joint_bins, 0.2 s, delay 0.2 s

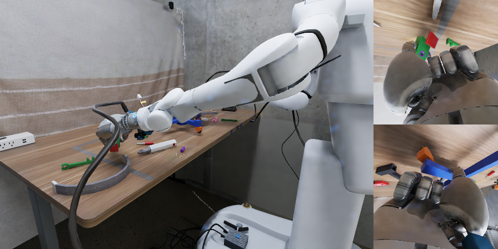R joints -58 -9 -15 -113 -62 -16 41, 547 -41 62, 8 42 -91, -98 21 1, 25, tips -48 -145 233, -46 -178 233, -20 -142 134, 1 -143 131, 21 -149 123. L joints 60 67 19 -98 -8 22 15, 596 434 61, 38 -29 -88, 71 70 7, 32, tips -66 145 219, -66 188 220, -32 149 122, -11 151 120, 9 157 112. Camera -16 916 329, 50 -82 -27, -85 -52 0

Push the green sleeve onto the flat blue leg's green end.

128 128 128 128 128 128 128 0 128 128 128 128 128 128 128 128 128 128 128 128 128 128 128 91 135 159 103 178 148 81 0 128 128 128 128 128 128 128 128 128 128 128 128 128 128 128
